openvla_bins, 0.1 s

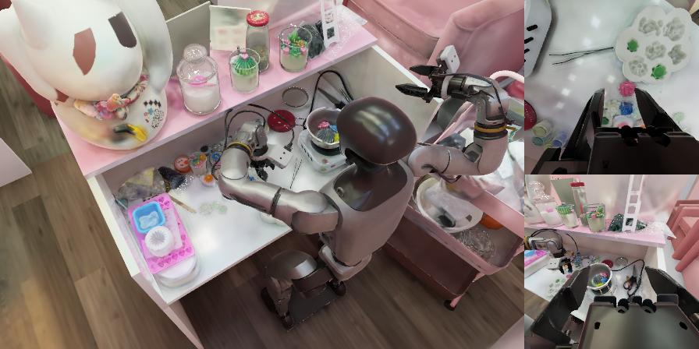R 367 -244 956, -78 -30 55, 59 -65 48, 82. L 19 -5 1119, 26 61 75, -46 76 -46, 42. Camera 1005, 1 -54 -84

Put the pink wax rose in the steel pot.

128 128 128 128 128 128 255 125 130 129 127 128 130 135
